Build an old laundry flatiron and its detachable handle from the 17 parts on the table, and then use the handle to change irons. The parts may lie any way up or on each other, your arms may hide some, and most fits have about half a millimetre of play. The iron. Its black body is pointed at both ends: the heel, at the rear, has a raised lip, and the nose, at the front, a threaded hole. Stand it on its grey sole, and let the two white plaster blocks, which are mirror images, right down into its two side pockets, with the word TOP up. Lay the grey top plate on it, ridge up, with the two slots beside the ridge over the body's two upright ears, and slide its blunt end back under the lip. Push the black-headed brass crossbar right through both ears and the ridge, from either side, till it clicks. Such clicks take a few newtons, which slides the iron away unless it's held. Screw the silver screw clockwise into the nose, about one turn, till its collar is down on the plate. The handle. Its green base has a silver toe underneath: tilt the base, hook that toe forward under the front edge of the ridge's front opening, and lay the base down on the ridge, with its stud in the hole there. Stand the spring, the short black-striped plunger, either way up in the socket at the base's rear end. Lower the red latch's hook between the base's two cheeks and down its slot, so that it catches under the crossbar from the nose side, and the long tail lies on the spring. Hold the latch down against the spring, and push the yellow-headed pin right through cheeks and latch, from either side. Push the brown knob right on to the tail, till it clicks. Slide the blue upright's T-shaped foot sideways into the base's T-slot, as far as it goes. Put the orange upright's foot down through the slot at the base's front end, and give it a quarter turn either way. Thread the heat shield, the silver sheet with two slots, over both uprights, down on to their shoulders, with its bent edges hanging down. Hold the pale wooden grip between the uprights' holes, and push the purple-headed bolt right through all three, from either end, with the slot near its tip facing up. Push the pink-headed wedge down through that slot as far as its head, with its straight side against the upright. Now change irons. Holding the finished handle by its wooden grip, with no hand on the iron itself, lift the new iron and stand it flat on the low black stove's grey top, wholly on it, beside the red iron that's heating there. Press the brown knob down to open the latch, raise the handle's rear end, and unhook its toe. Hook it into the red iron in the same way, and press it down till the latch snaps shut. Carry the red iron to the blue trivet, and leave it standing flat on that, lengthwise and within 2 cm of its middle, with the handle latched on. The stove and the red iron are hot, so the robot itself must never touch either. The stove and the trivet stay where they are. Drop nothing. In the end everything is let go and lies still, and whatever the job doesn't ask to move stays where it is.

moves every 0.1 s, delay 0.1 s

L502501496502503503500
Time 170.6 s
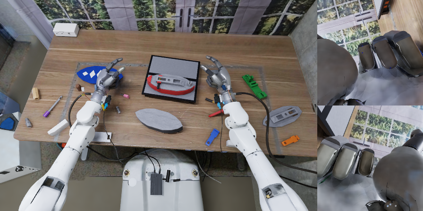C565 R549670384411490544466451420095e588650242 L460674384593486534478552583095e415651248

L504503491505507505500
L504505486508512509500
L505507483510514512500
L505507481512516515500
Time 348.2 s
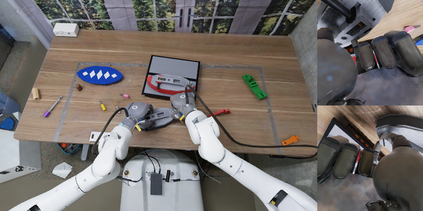C565 R516696339500600501487501401016e594647242 L491699331526596505479500598028e404649232

R500502499 L498500501
R500502499 L498500501
R500502499 L498500501
R500501500
R501499500
R501499500500500500516
R501499500500500500516
R501500501500500500511
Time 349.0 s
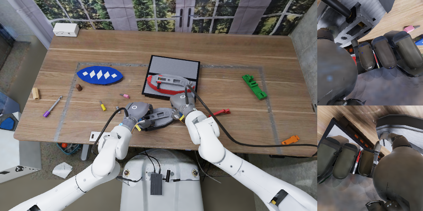C565 R516697338500600501488501401021e595647242 L491699332526596506479500598028e404649232

R499498502 L502500499
R499498502 L503500499
R499498502 L503500499
R499498502 L502500499
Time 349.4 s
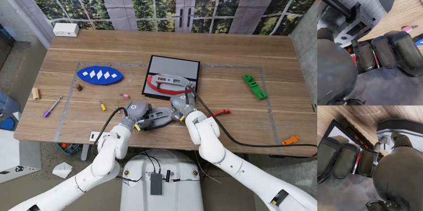C565 R516697338500600501488501401027e595646242 L490699332526596506478500598028e404649232

R500498502 L502500499
R500498502 L502500499
R500498502 L502500499
R500498501 L502500499
L502500499
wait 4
R500490500
R500480501
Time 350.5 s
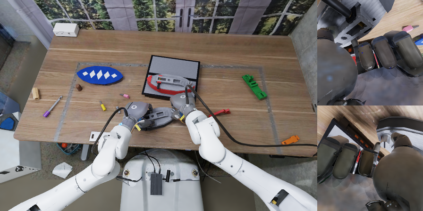C565 R516696338500600501488501401027e596646243 L491699332526596506479500598028e404649232

R499478502501490500500
R498483501501480500500
R502489503501475499500
R502492505501473499500
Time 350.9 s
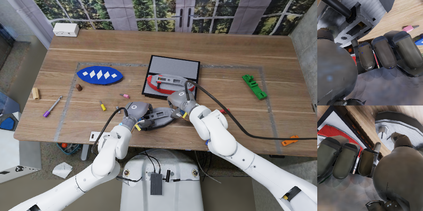C565 R514690337499600500508500400027e602640245 L491699332526596506479500598028e404649232

R504496506501472499506
R505497507501472499506
R505498507501475499506
R503499506501477499500
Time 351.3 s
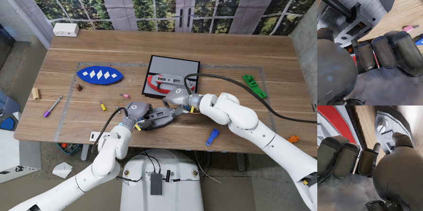C565 R513688337499600500548501412033e608630253 L491699332526596506479500598028e404649232

R501500504500483499500
R500500504500488499500
R500500502500494500500
hold
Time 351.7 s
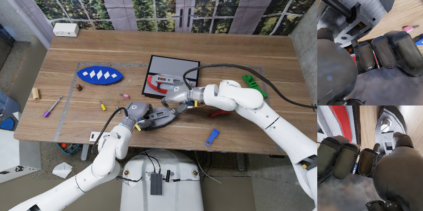C565 R513688338500600501566501425035e607626261 L491699332526596506479500598028e404649232

hold
R500502499
R500502499
hold
hold
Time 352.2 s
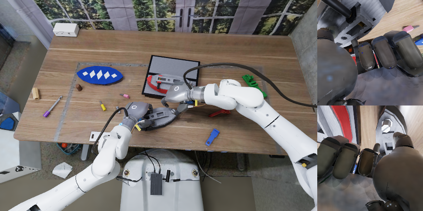C565 R513688338500600501567500426035e606626261 L491699332526596506479500598028e404649232

hold
R503507502500498500493
R507514504500496500493
R508517504499497500500
R505516503
R502514502
